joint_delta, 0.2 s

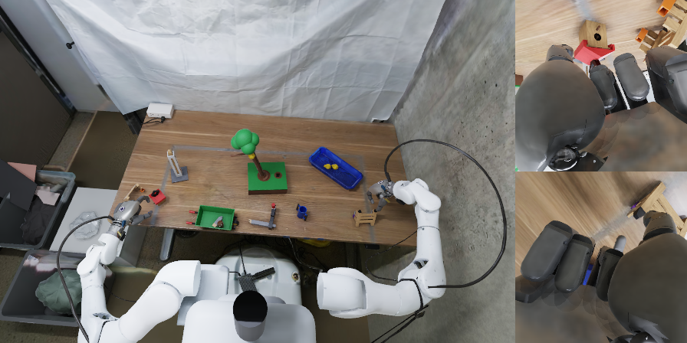R joints -53 -69 5 -81 -34 45 52, 455 -510 107, -28 -25 -93, -93 -17 33, 36, tips -31 -144 235, -29 -190 237, -7 -141 131, 15 -145 126, 32 -145 125. L joints 101 39 -37 -87 31 -37 6, 363 519 90, 45 -28 -85, 85 41 32, 37, tips -49 139 238, -49 184 239, -17 134 146, 1 139 144, 16 149 121. Camera -128 5 1299, 51 3 -86, 8 -100 2

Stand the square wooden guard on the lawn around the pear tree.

R499500500500499499499499t500501500i500501500m500500500 L511429491413538614517499i500500500
